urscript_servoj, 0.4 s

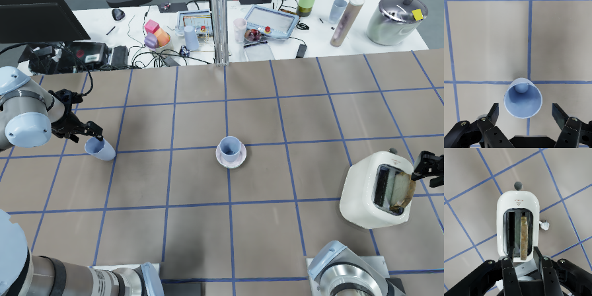R joints 45 -119 121 -94 -91 -17, 304 -484 280, 0 -2 -100, -46 -89 2, 38. L joints -63 -104 -106 -60 89 28, 542 502 140, 0 0 -100, 1 -100 0, 88. Camera 180 -6 799, 42 3 -91, -4 -100 -5
servoj([0.7936, -2.0687, 2.1057, -1.6470, -1.5796, -0.2926]) # right
rq_move(146) # right
servoj([-1.0928, -1.8099, -1.8436, -1.0494, 1.5557, 0.4876]) # left
rq_move(0) # left

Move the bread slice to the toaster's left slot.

servoj([0.7602, -2.0904, 2.1212, -1.6392, -1.5780, -0.3145]) # right
rq_move(145) # right
